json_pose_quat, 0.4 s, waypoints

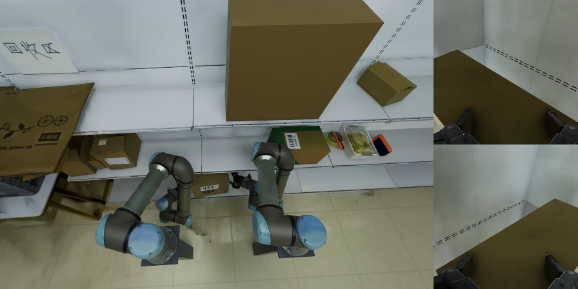R 481 -62 386, 54 61 -58, -68 -8 -73, 88. L 444 231 386, 67 -50 -55, 67 8 74, 88. Camera -87 43 1757, 53 -2 -85, -5 -100 -1
{"right": {"position": [0.481, -0.062, 0.386], "rotation": [0.457, -0.733, 0.501, -0.058], "gripper": 0.088}, "left": {"position": [0.444, 0.231, 0.386], "rotation": [0.463, 0.670, 0.571, 0.105], "gripper": 0.088}}

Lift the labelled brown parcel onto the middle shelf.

{"right": {"position": [0.479, -0.088, 0.393], "rotation": [0.464, -0.735, 0.492, -0.052]}, "left": {"position": [0.442, 0.201, 0.394], "rotation": [0.466, 0.670, 0.569, 0.104]}}
